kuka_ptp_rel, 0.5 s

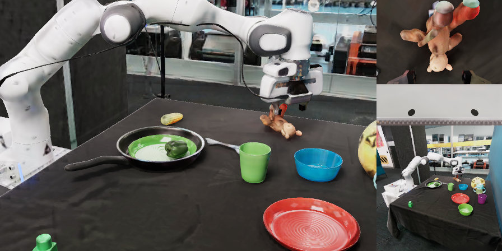R joints 23 47 0 -60 -1 109 111, 709 302 90, 0 0 -100, 68 74 0, 75. Camera 913 -956 528, -36 86 -37, 92 39 0

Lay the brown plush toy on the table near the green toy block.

PTP_REL {A1 0.02, A2 2.72, A3 -0.04, A4 -2.31, A5 -0.02, A6 5.01, A7 0.10}
GRIP(75.9)
